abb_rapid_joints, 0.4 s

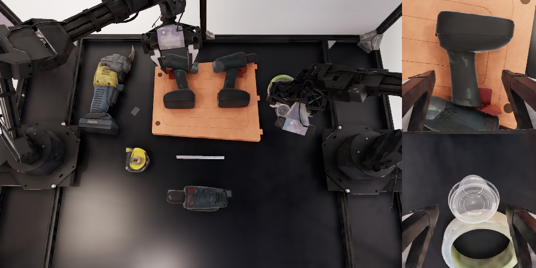R joints -37 -7 49 -1 46 -110, 150 -258 50, 2 2 -100, 26 97 2, 60. L joints 40 31 -22 -24 95 122, 228 65 147, -46 -7 -88, -17 99 1, 60. Camera -147 -15 819, 27 2 -96, 2 -100 -1
T_ROB_R: MoveAbsJ [-36.6,-6.6,48.9,-1.0,46.3,-110.3], vmax, fine, tool0;
T_ROB_R: g_MoveTo 59.5;
T_ROB_L: MoveAbsJ [40.0,31.4,-21.6,-23.5,95.2,121.6], vmax, fine, tool0;
T_ROB_L: g_MoveTo 59.7;

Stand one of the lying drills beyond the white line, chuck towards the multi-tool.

T_ROB_R: MoveAbsJ [-36.4,-16.9,46.4,-0.9,54.3,-110.2], vmax, fine, tool0;
T_ROB_R: g_MoveTo 60.2;
T_ROB_L: MoveAbsJ [42.4,32.7,-23.0,-25.3,95.8,119.6], vmax, fine, tool0;
T_ROB_L: g_MoveTo 60.2;
